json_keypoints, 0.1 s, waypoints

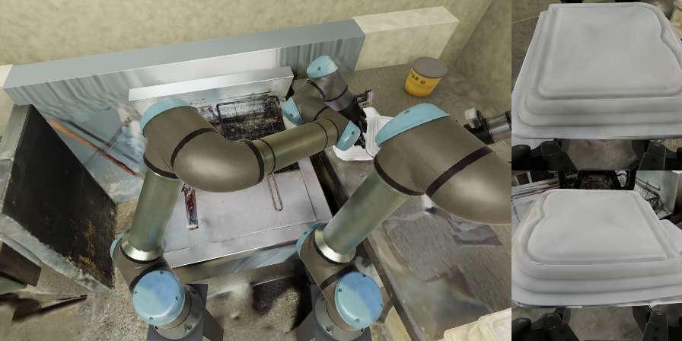R 447 -534 242, 19 67 -71, 96 -27 0, 69. L 496 -358 233, -18 -61 -77, -96 28 1, 69. Camera -150 -7 982, 57 2 -82, 1 -100 -1
{"right": {"points": [423.7, -614.7, 327.4, 404.3, -521.9, 241.5, 489.5, -546.0, 241.8]}, "left": {"points": [517.6, -284.5, 325.3, 453.0, -345.7, 233.4, 538.1, -370.4, 232.8]}}

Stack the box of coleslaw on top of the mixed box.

{"right": {"points": [496.1, -607.3, 357.6, 468.3, -516.0, 272.6, 554.8, -531.7, 272.9]}, "left": {"points": [555.6, -267.7, 360.8, 497.6, -335.1, 268.9, 584.8, -351.2, 268.4]}}
